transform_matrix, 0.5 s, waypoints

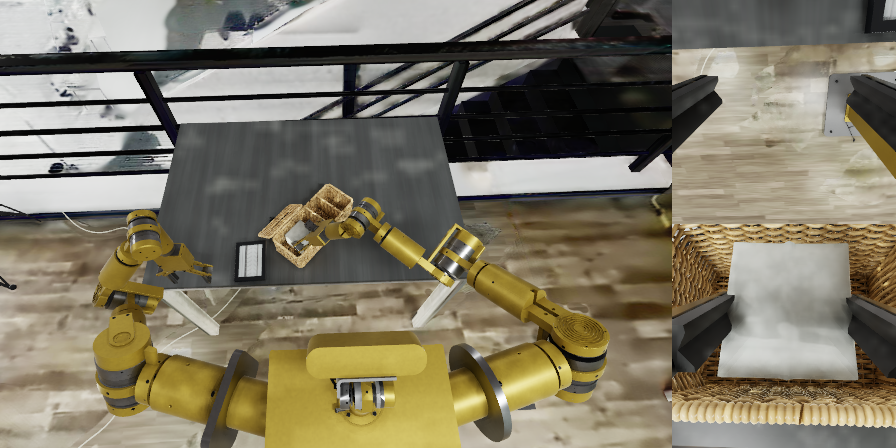R 527 141 53, 38 44 -81, 75 -66 0, 75. L 341 484 111, -2 1 -100, -3 -100 -1, 91. Camera -94 43 1217, 50 -2 -87, -3 -100 0
right matrix: 0.537 0.752 0.382 0.527 0.610 -0.659 0.441 0.141 0.584 -0.004 -0.812 0.053; gripper: 0.075
left matrix: 0.999 -0.025 -0.023 0.341 -0.025 -1.000 0.009 0.484 -0.023 -0.008 -1.000 0.111; gripper: 0.091

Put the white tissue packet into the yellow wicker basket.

right matrix: 0.534 0.754 0.383 0.527 0.612 -0.657 0.440 0.141 0.583 -0.001 -0.813 0.051; gripper: 0.040
